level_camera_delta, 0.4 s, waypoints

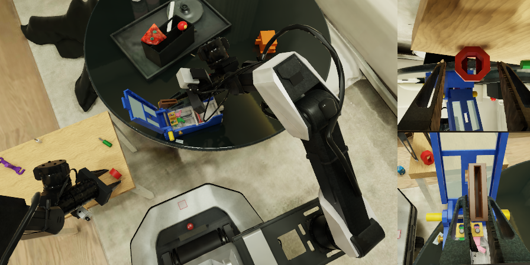R -75 599 299, -89 34 -30, -31 1 95, 14. L -257 715 121, 40 76 52, -80 0 60, 51. Camera 742, 0 94 34, 100 0 0

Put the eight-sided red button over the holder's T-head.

R500500500501500500486 L500500501500500500469
